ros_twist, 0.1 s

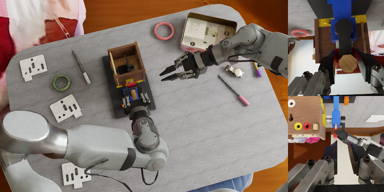R 501 -110 210, 1 90 -44, -100 1 -1, 19. L 508 -3 173, 88 -3 -48, 3 100 -1, 30. Camera 106 63 1254, 31 -9 -95, -26 -97 0

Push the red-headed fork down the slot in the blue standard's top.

right_twist: {linear: {x: 0.000, y: 0.000, z: 0.000}, angular: {x: 0.00, y: 0.00, z: 0.00}}
right_gripper: {position: 0.019}
left_twist: {linear: {x: 0.003, y: -0.002, z: -0.022}, angular: {x: 0.00, y: -0.05, z: -0.01}}
left_gripper: {position: 0.022}
